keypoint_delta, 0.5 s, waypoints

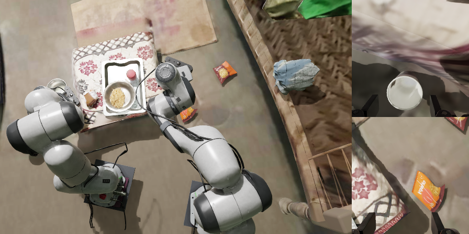R -5 1090 375, 9 98 19, 91 0 -41, 68. L -603 1361 320, 0 100 0, 59 0 -81, 66. Camera 1461, 0 98 21, 100 0 0

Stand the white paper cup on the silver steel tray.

R499500500500500499501500500 L498529500503501497498500504
